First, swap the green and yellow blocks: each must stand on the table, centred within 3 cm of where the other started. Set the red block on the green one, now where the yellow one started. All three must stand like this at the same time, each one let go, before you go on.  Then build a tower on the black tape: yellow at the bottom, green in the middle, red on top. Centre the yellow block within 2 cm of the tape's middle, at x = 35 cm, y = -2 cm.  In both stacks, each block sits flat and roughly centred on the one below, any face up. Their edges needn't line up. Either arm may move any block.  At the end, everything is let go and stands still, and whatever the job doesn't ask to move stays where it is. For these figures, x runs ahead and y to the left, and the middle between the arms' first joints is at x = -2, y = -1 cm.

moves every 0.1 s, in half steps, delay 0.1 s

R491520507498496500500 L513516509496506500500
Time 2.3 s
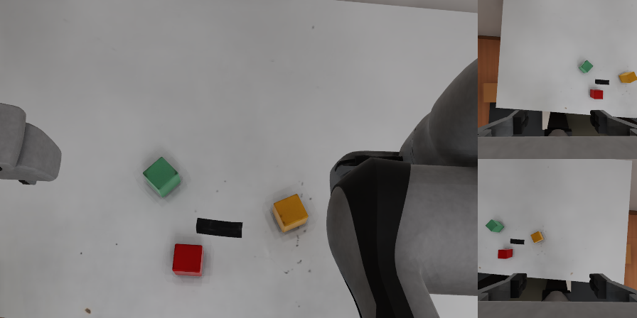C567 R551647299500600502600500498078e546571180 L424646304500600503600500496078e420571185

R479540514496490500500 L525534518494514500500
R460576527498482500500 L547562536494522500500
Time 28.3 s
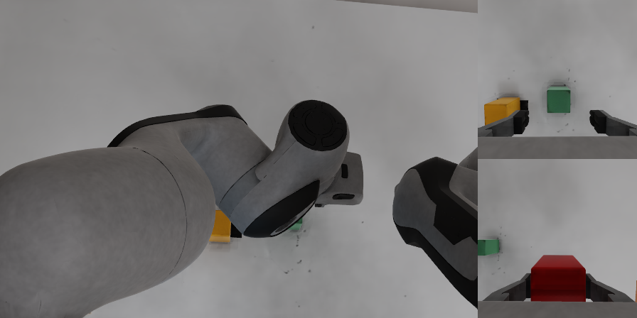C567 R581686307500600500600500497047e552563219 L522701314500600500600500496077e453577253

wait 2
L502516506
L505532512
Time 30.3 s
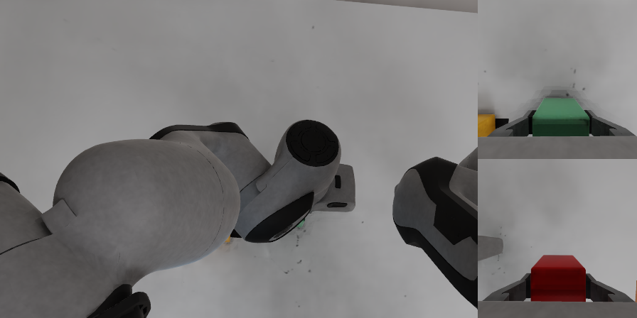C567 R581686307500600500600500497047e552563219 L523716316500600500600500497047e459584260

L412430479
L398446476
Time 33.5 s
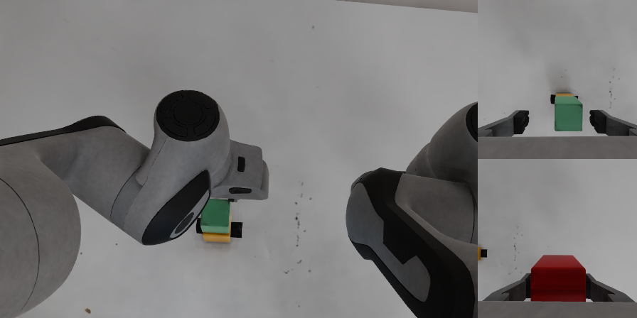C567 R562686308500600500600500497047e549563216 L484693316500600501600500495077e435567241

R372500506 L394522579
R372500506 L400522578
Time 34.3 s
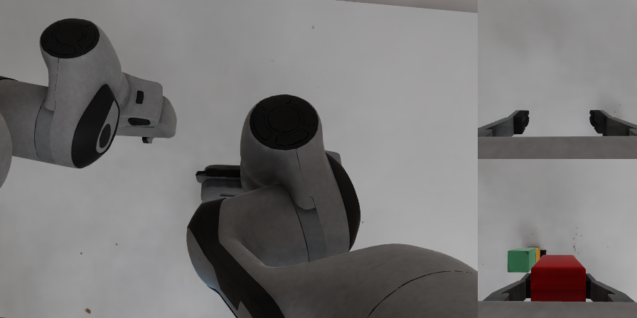C567 R509686309501600501600500496047e541564222 L449698342500600500600500495077e431571255

R408500505 L504498498
R432500505 L504498498
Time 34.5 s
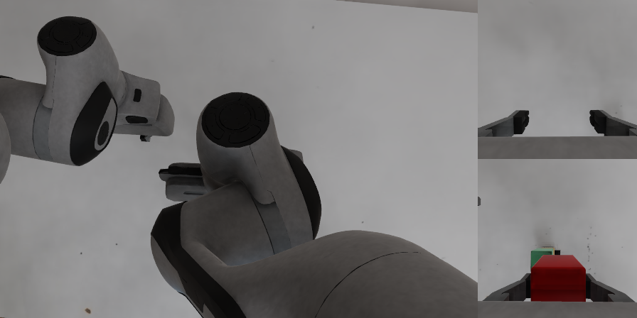C567 R497686310500600501600500496047e539564225 L448698343500600500600500495077e431571255

R474500504
R492500503
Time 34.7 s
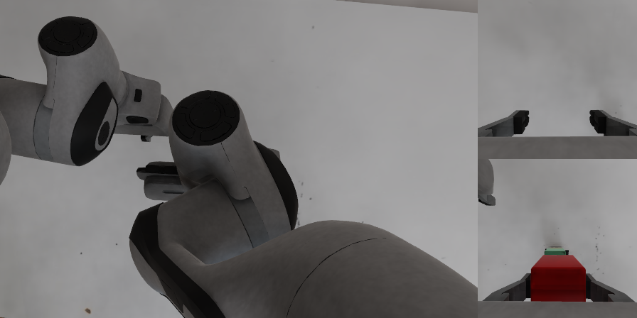C567 R491686310500600500600500496047e538565228 L449698343500600500600500495077e431571255

hold
hold
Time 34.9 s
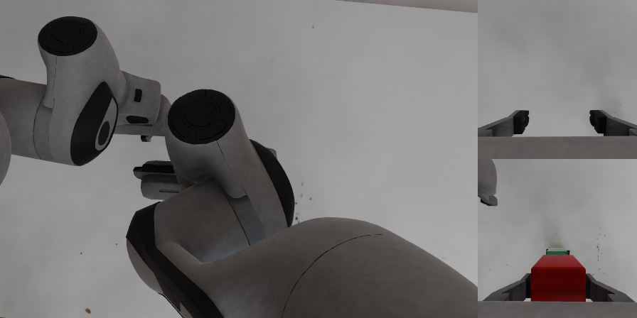C567 R491686310500600500600500496047e537565228 L449698342500600500600500495077e431571255

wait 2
R498522496500502500490
R495544490
R495552492500504500490
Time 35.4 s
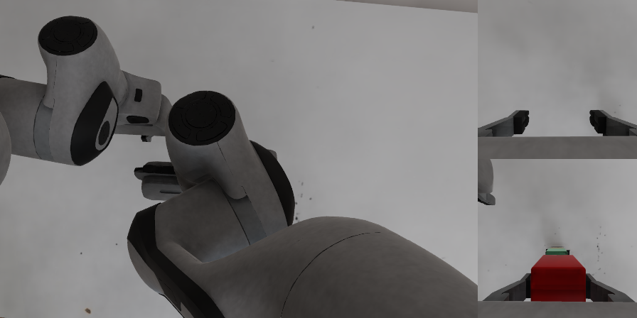C567 R491688310500600500600500495047e537565230 L449698342500600500600500495077e431571255

R496542500
R498520504
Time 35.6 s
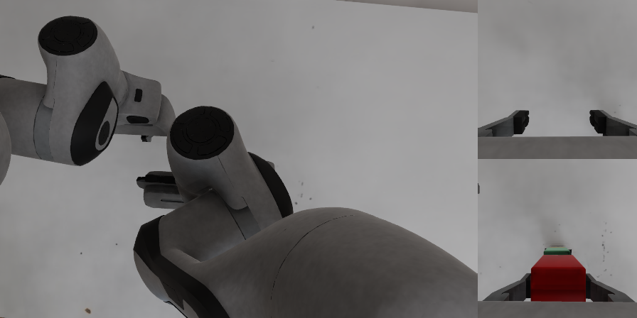C567 R490694309500600500600500494047e536566234 L449698342500600500600500495077e431571255

R500512504
R500504502500500500531
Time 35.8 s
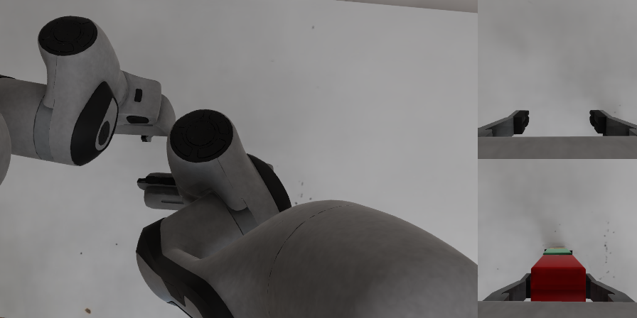C567 R490696309500600500600499494047e536566236 L449698342500600500600500495077e431571255

R500502500500500500531
R498502500500500500530
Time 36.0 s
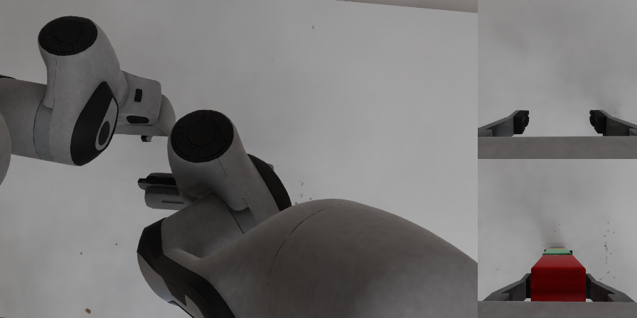C567 R490696309501600500600499494058e536566236 L449698342500600500600500495077e431571255

R498502500500500500510
hold
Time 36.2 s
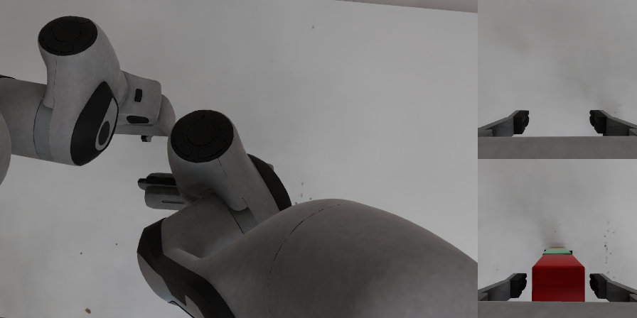C567 R490696309501600500600499494079e536566236 L449698342500600500600500495077e431571255

hold
hold
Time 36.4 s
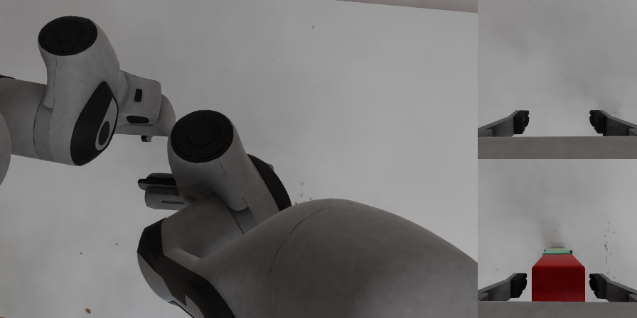C567 R490696309501600500600499494078e536566236 L449698342500600500600500495077e431571255

R500480500
R500460500
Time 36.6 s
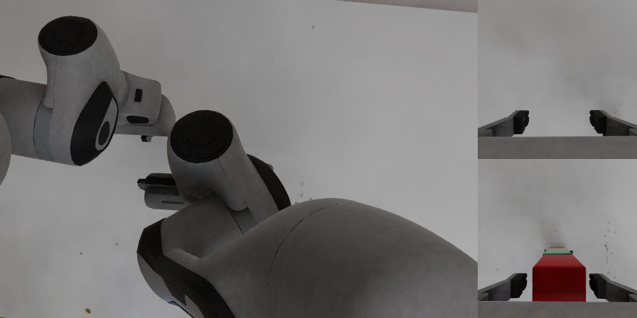C567 R490696309501600500600499494078e536566236 L449698342500600500600500495077e431571255

R510428499
R518412497
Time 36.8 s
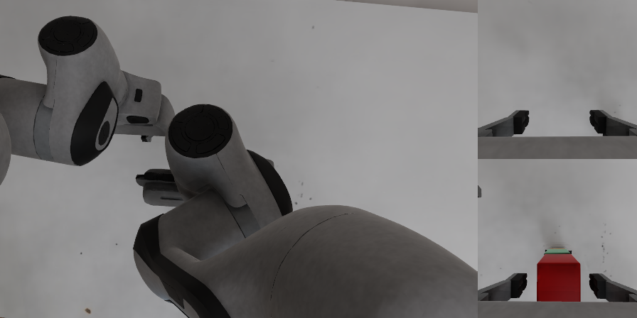C567 R491691310501600501600499494078e537565232 L449698342500600500600500495077e431571255

R556424496
R590446495
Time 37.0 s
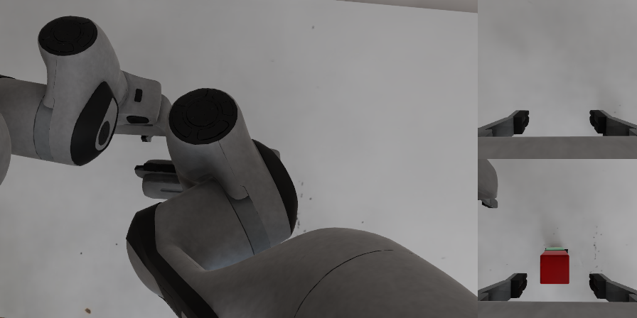C567 R493681309501600501600499494078e539564224 L449698342500600500600500495077e431571255

R608474494
R600484492
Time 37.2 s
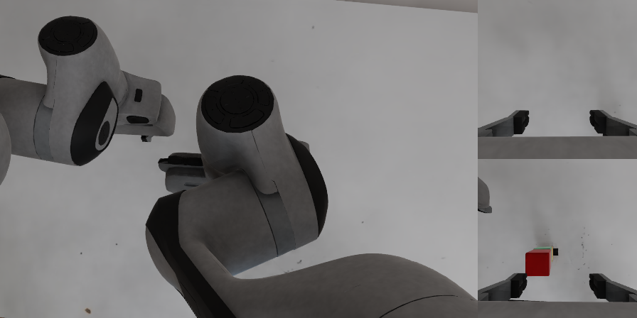C567 R504677309501600500600499494078e541563216 L449698342500600500600500495077e431571255

R570488493
R554492496
